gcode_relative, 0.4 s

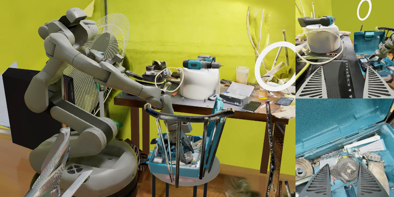R 688 -58 27, 43 7 -90, -19 -97 -17, 86. L 274 266 313, 92 2 -40, 2 -100 1, 119. Camera 1015 -1608 932, -32 88 -34, 94 34 0

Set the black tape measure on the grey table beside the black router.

T1 G91 G1 X-1.0 Y-0.4 Z-2.3 A0.0 B0.0 C0.0 S80.9
